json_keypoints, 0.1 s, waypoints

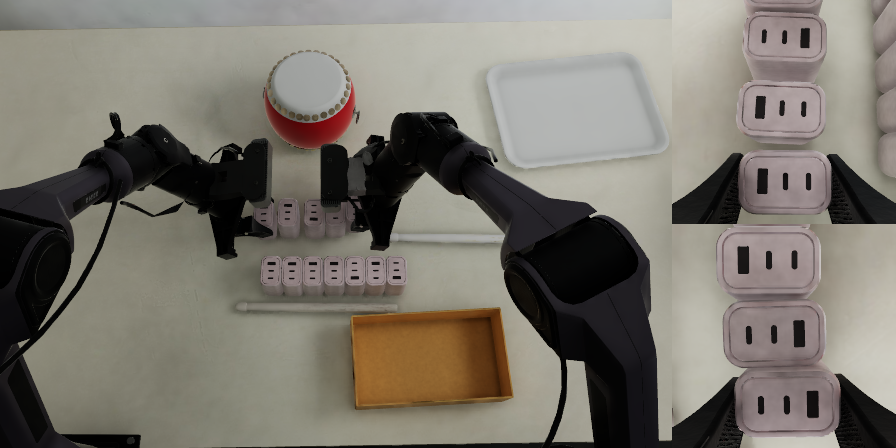R 374 -21 43, -1 32 -95, 100 6 1, 43. L 357 118 44, 4 -54 -84, -100 -7 -1, 43. Camera 17 -13 858, 38 3 -93, 5 -100 -1
{"right": {"points": [374.8, -59.8, 156.4, 342.4, -23.3, 42.3, 405.4, -19.2, 43.2]}, "left": {"points": [352.0, 182.4, 145.3, 325.8, 115.5, 44.1, 388.8, 119.7, 44.7]}}

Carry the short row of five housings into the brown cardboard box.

{"right": {"points": [370.5, -42.7, 164.8, 341.5, -7.0, 50.9, 394.0, -2.3, 51.2]}, "left": {"points": [349.5, 157.0, 151.3, 328.5, 89.8, 50.6, 381.4, 94.1, 50.7]}}
